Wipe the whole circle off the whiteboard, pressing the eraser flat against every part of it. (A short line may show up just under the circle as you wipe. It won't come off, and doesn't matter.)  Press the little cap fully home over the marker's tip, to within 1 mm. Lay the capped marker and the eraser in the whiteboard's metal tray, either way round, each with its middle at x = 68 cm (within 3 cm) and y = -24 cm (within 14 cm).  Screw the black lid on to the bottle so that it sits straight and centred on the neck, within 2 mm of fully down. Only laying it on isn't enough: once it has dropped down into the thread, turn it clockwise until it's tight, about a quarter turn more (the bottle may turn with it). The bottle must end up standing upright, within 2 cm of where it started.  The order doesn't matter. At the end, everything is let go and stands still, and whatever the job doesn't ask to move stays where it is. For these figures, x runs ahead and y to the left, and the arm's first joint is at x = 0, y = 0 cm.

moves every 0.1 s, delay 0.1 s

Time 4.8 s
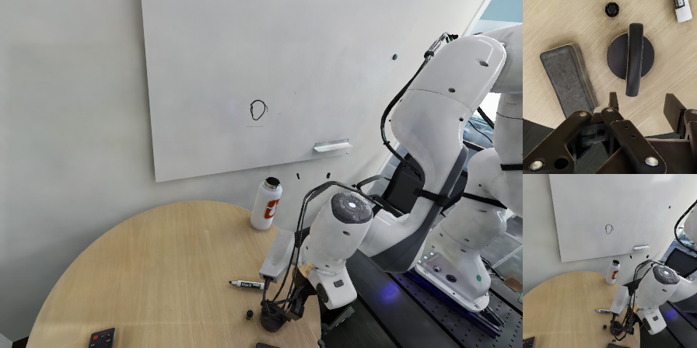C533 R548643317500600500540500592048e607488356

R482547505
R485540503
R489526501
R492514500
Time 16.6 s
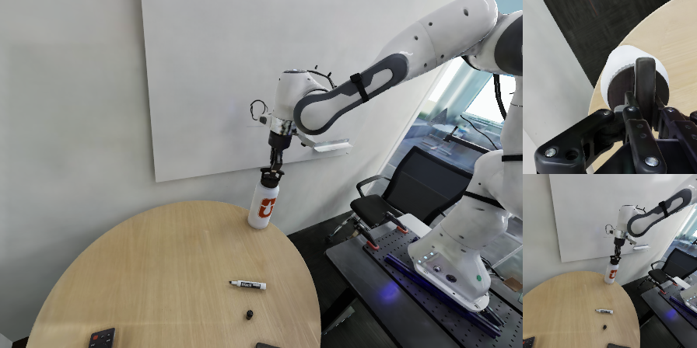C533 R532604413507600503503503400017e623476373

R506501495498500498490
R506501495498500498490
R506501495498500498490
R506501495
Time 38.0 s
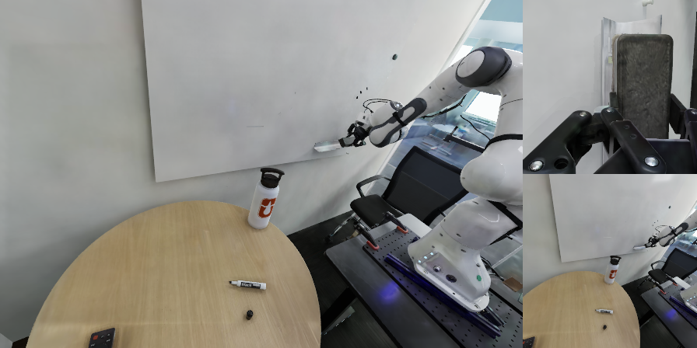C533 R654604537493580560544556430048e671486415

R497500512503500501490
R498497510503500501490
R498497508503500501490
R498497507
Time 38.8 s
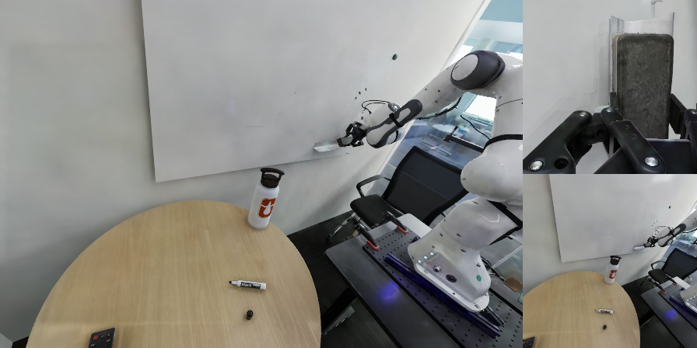C533 R653604540492579561544558431048e670488416

hold
hold
hold
hold
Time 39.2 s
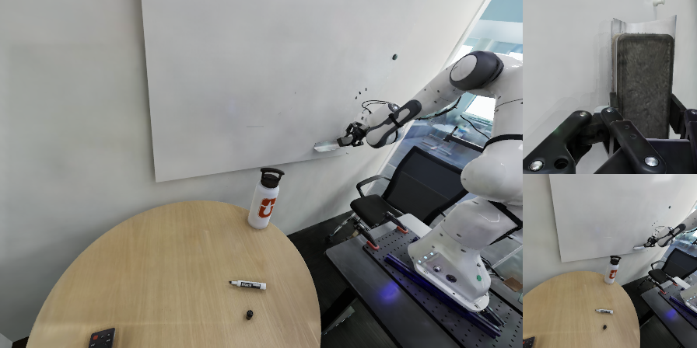C533 R653604540492578562544558432048e670488417

R500499499500500500514
R500499499500500500514
R500499499500500500514
R500499499500500500508
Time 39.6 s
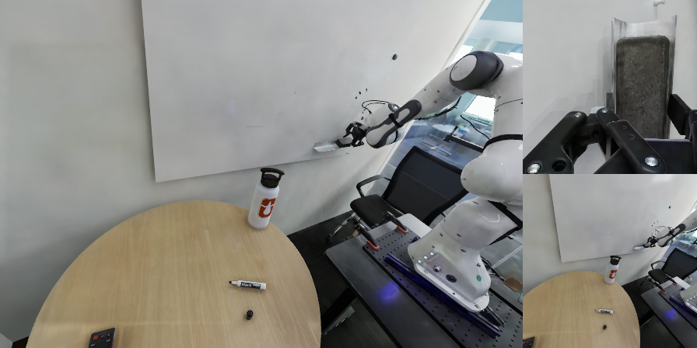C533 R653604540492578562544559432063e670488417

R501499498
R501499498
R501498498
R500498498
R500498497
R501498497
R504488491
R508479485
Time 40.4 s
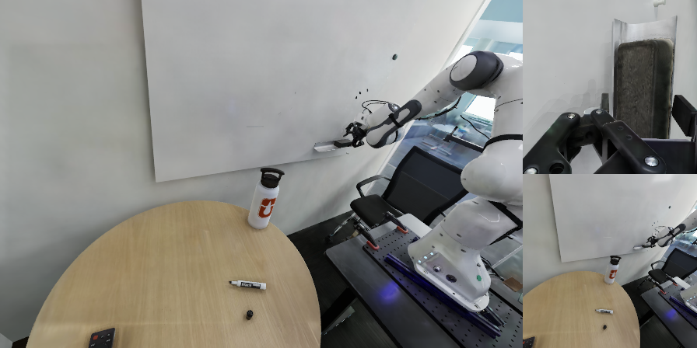C533 R653603541492578562544559432062e670487416

R505473466498496498500
R501472448497492497500
R486485424494485494500
R474498408492480492500
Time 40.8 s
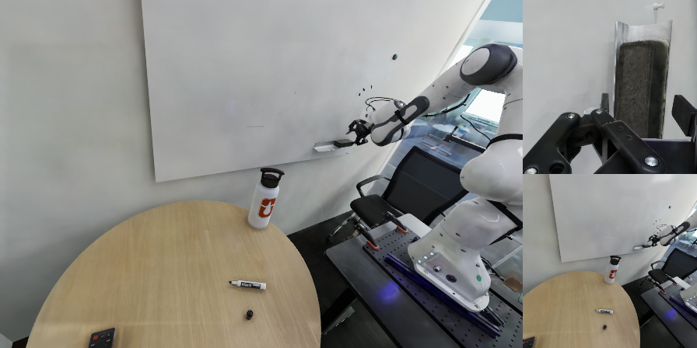C533 R654598535490578562547558434062e672483411

R464508398491476490500
R460513395492474490500
R460513395492474490495
R462513397493474490495
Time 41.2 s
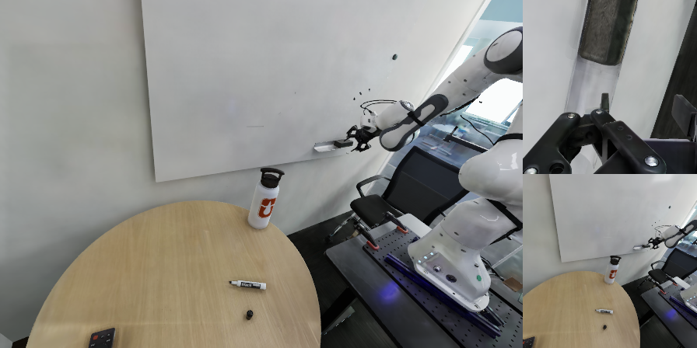C533 R641602506483584551569547445061e672473400

R463512399493473489495
R463511401494473489500
R462511403494473489500
R461512405495472488500
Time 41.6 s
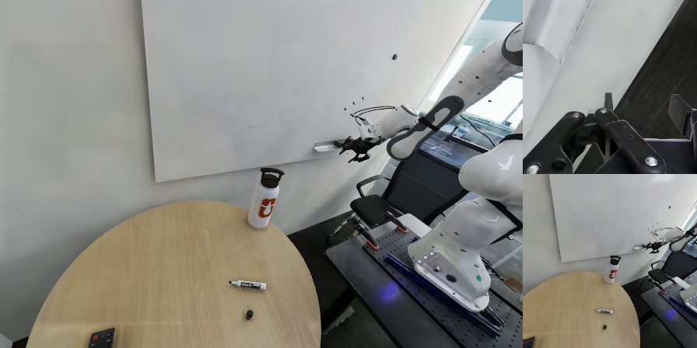C533 R628607478478589539586537464057e669468392

R461513406495472488495
R461514408495471487495
R463515411496471486495
R464515413497471486500
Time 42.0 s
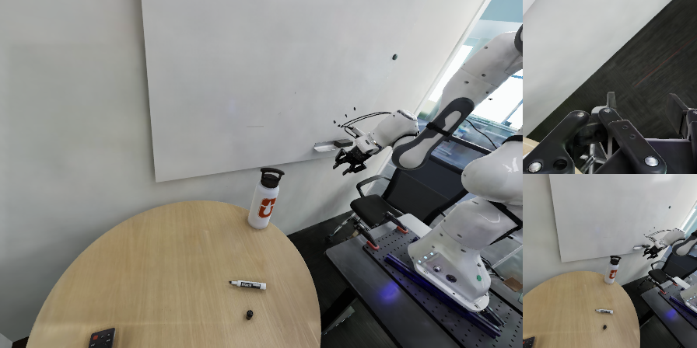C533 R614612454477593528595528486052e664466386

R462516415497470486500
R461517417497471486500
R459517419497471486500
R458518421498470486500
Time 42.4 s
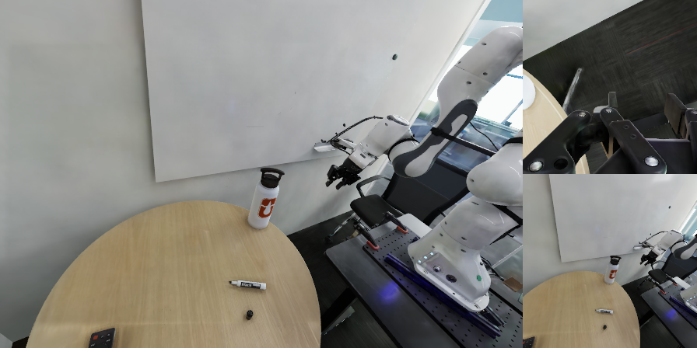C533 R598619424481597516597516519050e656465381

R456519423498469487494
R454522424497469487494
R449525427496468487494
R444526428495468487500
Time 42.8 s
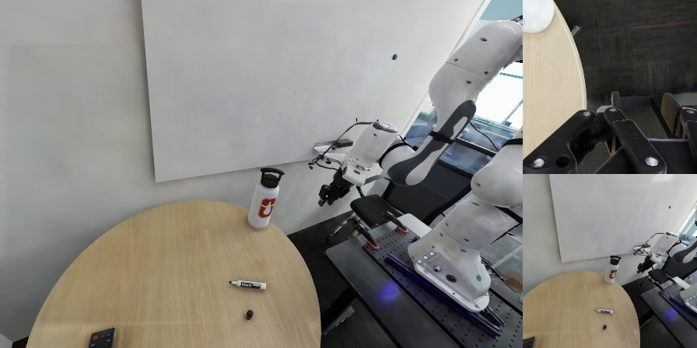C533 R586624399490599509587504549044e648466380

R439528430495467488500
R435529430494467488500
R432531432493467488500
R429532433492467487500
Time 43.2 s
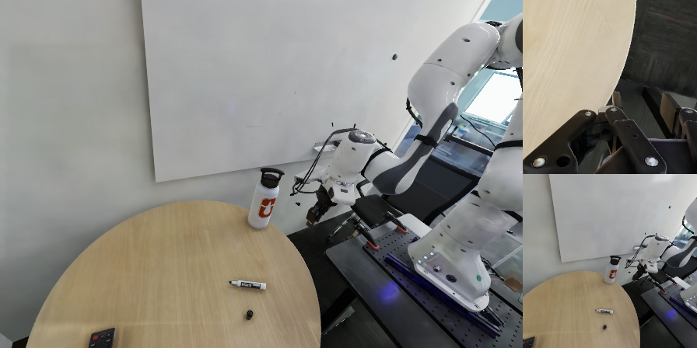C533 R569630377500600504565496576042e635474385

R425534436492467487500
R421535437492467487500
R420535441492467487500
R420535443492468486500
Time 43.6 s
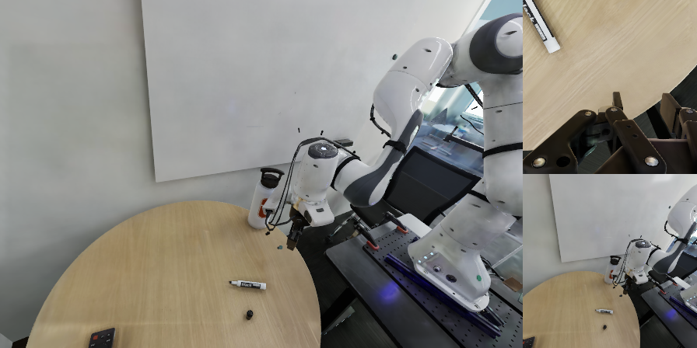C533 R552637360510599502538494592042e620487389

R428532451492472487500
R435529458493476489500
R449524471494483491500
R460518480496487493500
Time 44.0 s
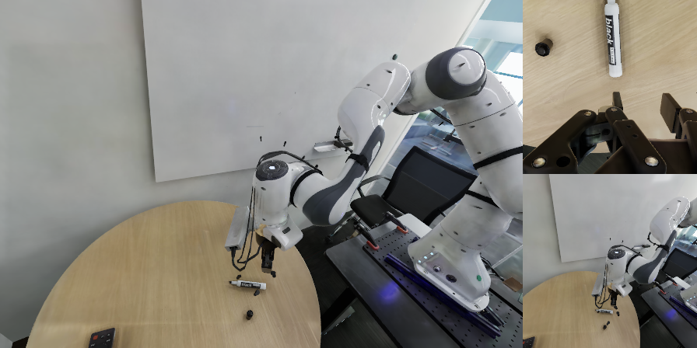C533 R532645343522598501505497600042e603507386

R474510492497493495500
R483504499498497496500e492526503
R490500503e497517507
R493498505
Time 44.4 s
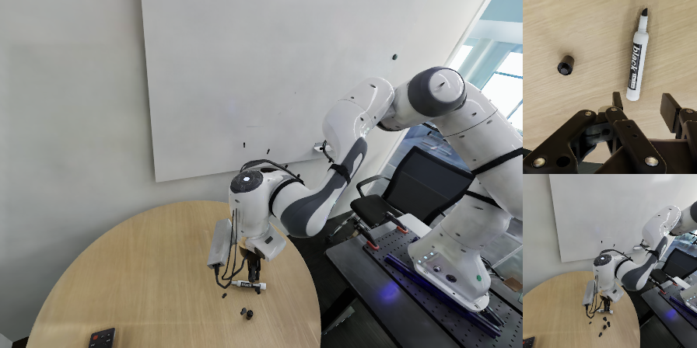C533 R527649339525597501499499600042e598515383

R494498506
R495498507
R496498506
R498499504
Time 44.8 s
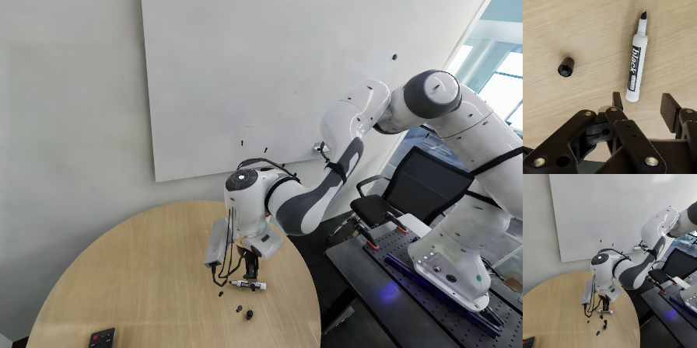C533 R525648340526596500499500600042e597517384

hold
hold
hold
hold
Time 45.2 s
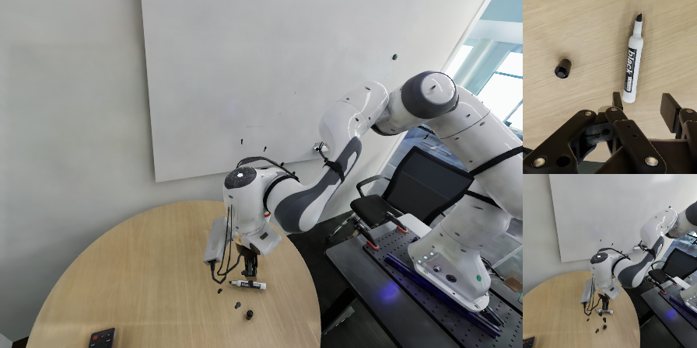C533 R525648341526596500499500600042e598518385

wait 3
R497508500
R494517500
R489531500501501501500
R485544500501502501500
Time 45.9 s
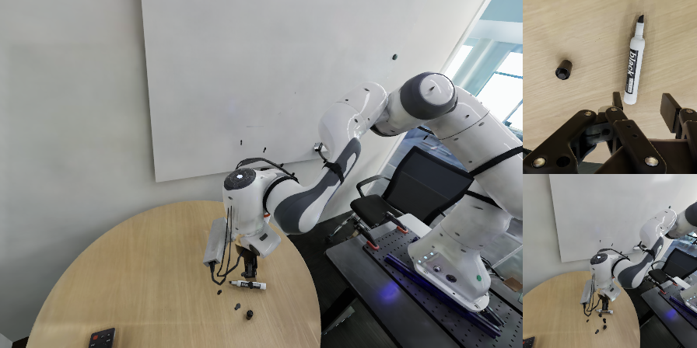C533 R525650341526596500499500600042e597521384

R486548499e488544491
R487548498e490544492
R490539498
R492528498499503501500
